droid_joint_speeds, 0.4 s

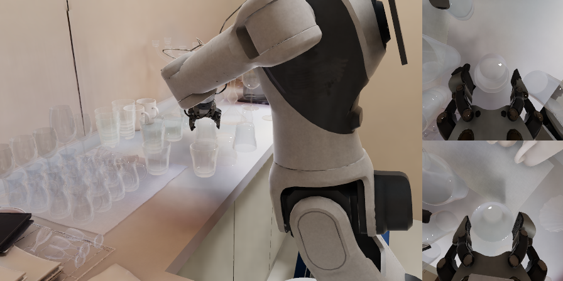R joints -150 34 122 -79 7 -19 21, 516 -372 82, 41 29 -86, 59 -81 0, 94. L joints 21 -107 -5 -56 32 3 -54, 385 -259 64, 19 -46 -87, -93 -36 -1, 82. Camera -185 946 509, 39 -85 -35, -91 -41 -1

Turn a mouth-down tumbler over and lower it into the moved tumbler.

[0.00, 0.02, 0.00, 0.02, 0.02, -0.01, 0.02, 0.10, 0.00, 0.00, 0.00, 0.02, 0.00, -0.03, 0.01, 0.59]
